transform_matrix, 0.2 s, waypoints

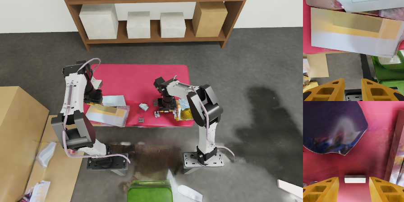R 291 -75 20, -2 -1 -100, 2 -100 1, 34. L 260 297 180, -1 -1 -100, -8 -100 1, 17. Camera -151 13 910, 49 0 -87, -2 -100 -1
right matrix: 1.000 0.019 -0.021 0.291 0.019 -1.000 -0.012 -0.075 -0.021 0.011 -1.000 0.020; gripper: 0.034
left matrix: 0.997 -0.083 -0.007 0.260 -0.083 -0.997 -0.006 0.297 -0.007 0.006 -1.000 0.180; gripper: 0.017

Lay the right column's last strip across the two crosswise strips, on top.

right matrix: 0.997 0.025 -0.069 0.286 0.022 -0.999 -0.045 -0.079 -0.070 0.043 -0.997 0.002
left matrix: 0.997 -0.079 -0.007 0.260 -0.080 -0.997 -0.003 0.298 -0.007 0.004 -1.000 0.179
